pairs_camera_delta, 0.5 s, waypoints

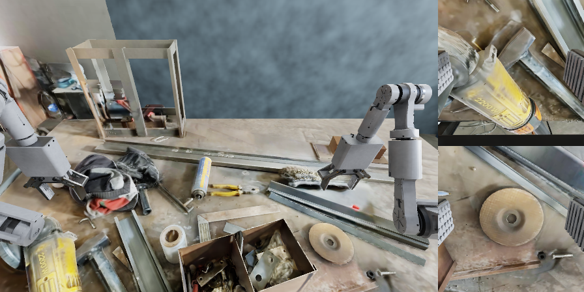R 383 135 680, 0 78 63, 100 -3 4, 81. L -429 144 590, -1 78 62, 100 0 1, 81. Base. Camera 725, 0 -78 -63

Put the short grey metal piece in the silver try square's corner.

R: position x=-184 y=-35 z=-7 rotation rx=+0.3 ry=-9.8 rz=-7.7 | base forward=+0 left=+0 turn_left=+0.0
